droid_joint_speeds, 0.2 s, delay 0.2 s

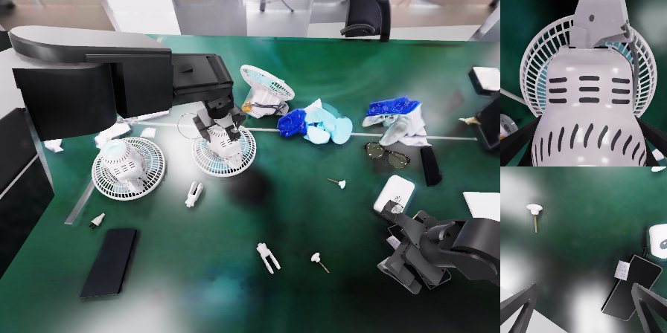R joints 13 63 34 -125 -40 -4 61, 303 -272 135, 15 15 -98, 70 -71 0, 99. L joints 71 -11 -105 51 -37 -60 30, 643 123 106, 0 0 -100, -51 86 0, 87. Torso joints 20. Base. Camera 215 28 633, 51 2 -86, 1 -100 -1

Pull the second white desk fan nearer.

[0.00, 0.00, 0.00, 0.00, 0.00, 0.00, 0.00, 0.00, 0.05, -0.01, -0.02, 0.25, 0.06, -0.23, -0.01, 0.54, 0.000, 0.000, 0.000, 0.00]
